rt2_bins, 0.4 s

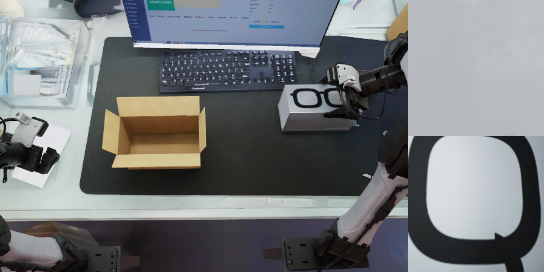R 379 -345 105, 6 67 -74, 100 -5 3, 94. L 294 429 14, 33 -14 -93, -38 -92 0, 94. Camera 8 -2 865, 35 -2 -94, -5 -100 1

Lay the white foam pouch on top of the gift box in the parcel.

0 127 128 127 126 130 129 0 128 128 128 127 127 128 0
